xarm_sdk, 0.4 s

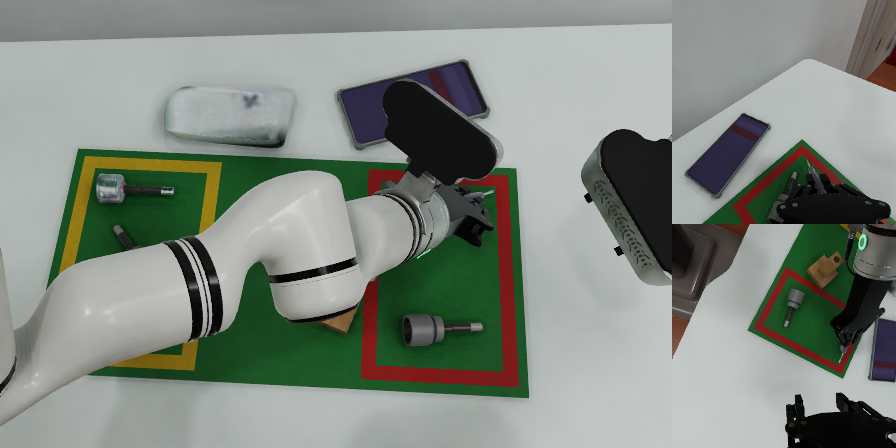R 360 -272 170, 19 5 -98, 91 36 19, 46. L 429 -166 85, 45 -50 -74, -75 -66 -1, 10. Camera 100 -4 763, 42 -4 -91, -9 -100 0
right.set_servo_cartesian([360.2, -272.4, 169.8, 168.9, 1.2, 111.0])
right.set_gripper_position(633)
left.set_servo_cartesian([428.7, -166.3, 85.4, -179.4, -42.3, -48.8])
left.set_gripper_position(141)

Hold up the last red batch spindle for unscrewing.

right.set_servo_cartesian([360.2, -272.2, 169.7, 168.9, 1.3, 111.0])
right.set_gripper_position(635)
left.set_servo_cartesian([409.3, -146.9, 60.7, -179.6, -42.0, -48.5])
left.set_gripper_position(0)
